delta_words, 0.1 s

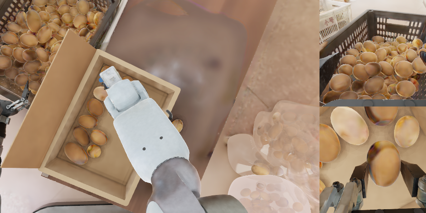R -12 922 46, -3 100 6, 85 -1 53, 42. L -362 898 106, 16 27 95, 99 0 -17, 101. Camera 1000, 12 99 2, 99 -12 0

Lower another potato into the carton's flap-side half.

R left 6 down 19 away 5 tipaway 0 close 13
